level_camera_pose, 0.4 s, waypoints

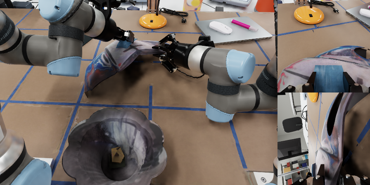R 60 394 572, -61 34 71, 13 93 -34, 22. L -47 371 613, 46 64 61, 86 -15 -49, 44. Camera 481, -1 73 68, 100 1 0
R515599393439534571513593466022 L488593403546564561586485451044

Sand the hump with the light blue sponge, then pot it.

R515599393439535571513593465000 L485594407548566558585481451005
